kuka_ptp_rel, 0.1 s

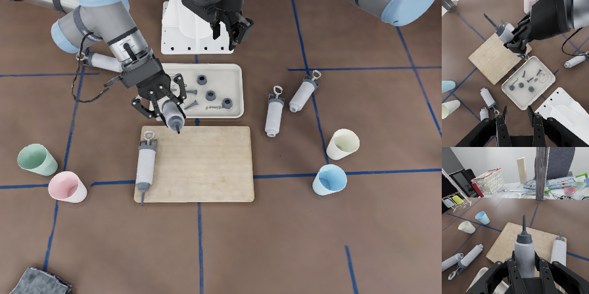R joints 27 -62 101 -53 83 55, 494 -60 180, 52 42 -74, 39 -89 -23, 44. L joints -28 -138 -119 -56 -108 -24, 330 73 275, 0 1 -100, -73 -69 0, 51. Camera 861 11 809, -41 6 -91, 6 100 4

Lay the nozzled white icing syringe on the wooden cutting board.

R: PTP_REL {A1 1.44, A2 3.56, A3 -4.87, A4 -3.94, A5 3.25, A6 1.33}
R: GRIP(3.8)
L: PTP_REL {A1 0.53, A2 1.61, A3 2.41, A4 -4.15, A5 0.37, A6 1.87}
L: GRIP(49.8)
